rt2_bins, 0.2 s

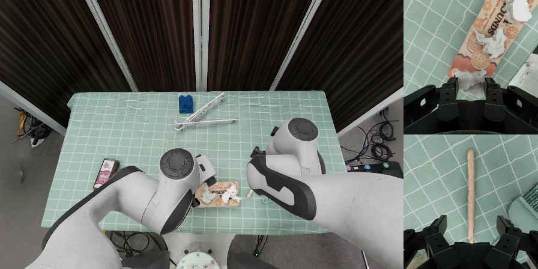R 426 -241 87, 0 0 -100, -46 -89 0, 74. L 319 43 127, -1 -1 -100, -85 -53 1, 35. Camera 200 -11 881, 40 2 -92, 4 -100 0

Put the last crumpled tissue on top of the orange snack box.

0 128 128 128 128 128 128 34 128 128 120 128 128 128 179
